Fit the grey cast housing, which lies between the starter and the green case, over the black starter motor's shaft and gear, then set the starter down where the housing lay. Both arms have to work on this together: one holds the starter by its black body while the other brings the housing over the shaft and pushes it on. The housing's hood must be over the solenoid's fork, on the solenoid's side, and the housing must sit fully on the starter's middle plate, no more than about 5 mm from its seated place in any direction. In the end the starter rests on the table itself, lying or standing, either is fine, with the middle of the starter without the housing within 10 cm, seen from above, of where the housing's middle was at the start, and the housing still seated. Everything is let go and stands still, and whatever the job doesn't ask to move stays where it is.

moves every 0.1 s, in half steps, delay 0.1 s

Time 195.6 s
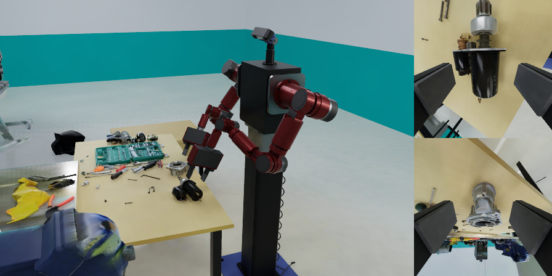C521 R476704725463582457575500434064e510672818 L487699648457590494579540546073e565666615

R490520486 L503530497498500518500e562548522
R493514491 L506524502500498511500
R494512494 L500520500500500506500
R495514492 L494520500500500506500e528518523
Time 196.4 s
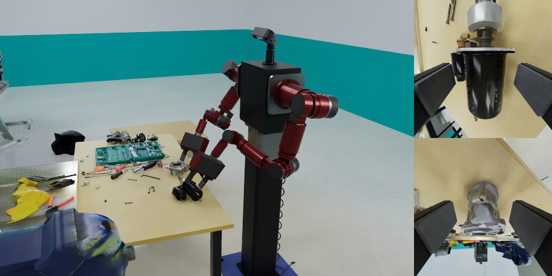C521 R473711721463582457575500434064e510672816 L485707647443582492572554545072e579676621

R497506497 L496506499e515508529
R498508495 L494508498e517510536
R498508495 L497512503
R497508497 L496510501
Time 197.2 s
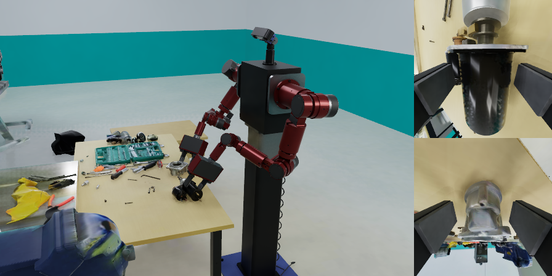C521 R472714720463582457575500434064e510672815 L483710646443582492571554545072e581677627

R499504497 L498504499
R499504497 L496504499
R499504497 L496504499
L498504499e506502513
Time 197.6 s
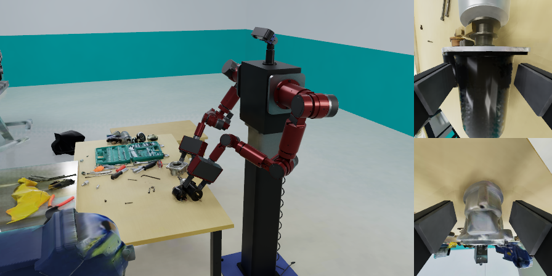C521 R471715719463582457575500434064e510672815 L483711647443582492571554545072e581677628

R501502498 L497504501e507502515
R499504497 L499504502
R499504497 L498504499
R499504497 L498504499
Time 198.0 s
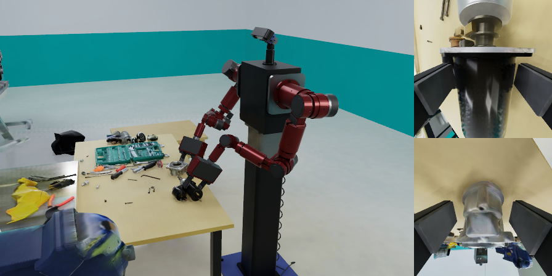C521 R471715719463582457575500434064e510672815 L482712646443582492571554545072e582677630

R499504497 L498504499
R499502497 L498504499
R499502497 L498504499
R499504497 L496504499
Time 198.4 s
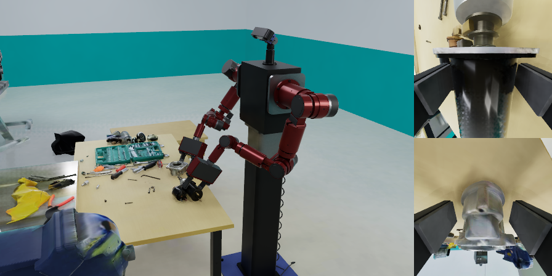C521 R471716719463582457575500434064e510672814 L482713646443582492572554545072e582677630

hold
Le505502510
Le505502510
hold
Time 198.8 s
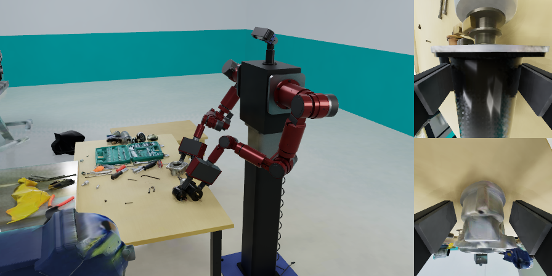C521 R471716718463582457575500434064e510672814 L481713646443582492571554545072e582677630

hold
hold
R500500500500498500460 L500500500499498502460
R500500500500498500460 L500500500499498502460
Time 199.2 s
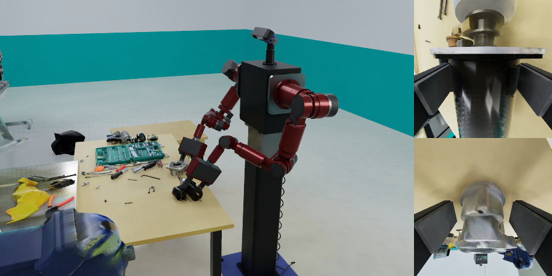C521 R471717718463582456576500435048e510672814 L481713646443582492571554545061e582677631

R500500500500500500460 L501500503500500500460
R500500500500500500460 L499500502500500500460
R500500500500500500460 L500500500500500500460
R500492500 L500496500
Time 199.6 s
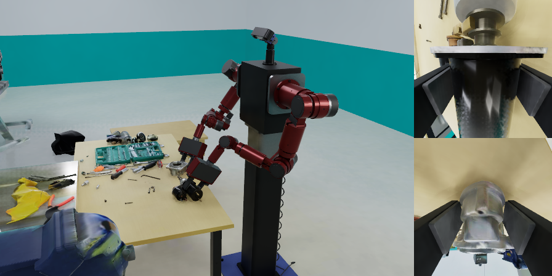C521 R471717718463582456576500435048e509671814 L481713646443582492571554545061e582677631

R500486500 L500492500
R498476499 L499488502
R498472499499496502490 L497486503502502501490
R499476497 L497486503
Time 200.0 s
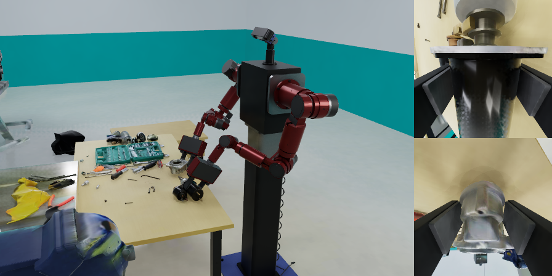C521 R471713718463582456576500435048e509671814 L482713647444582492572553545061e582677631

R498478499497494503490 L497484503502502501490
R500474500494492504490 L496482505503502499490
R499472504494492504490 L495480507504504499490
R499482502497494503490 L496486505
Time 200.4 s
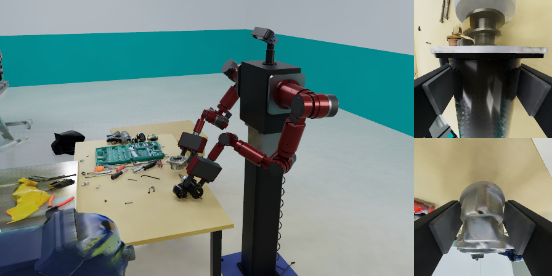C521 R471708718463580452579500439048e507670816 L482710648445583495573551545061e580677631

R497474501494488506490 L495482509504504499490
R497460501488480509490 L496474516508508495490
R496460505488476510490 L494466523513512494490
R496464505484472514490 L493468525515512495490
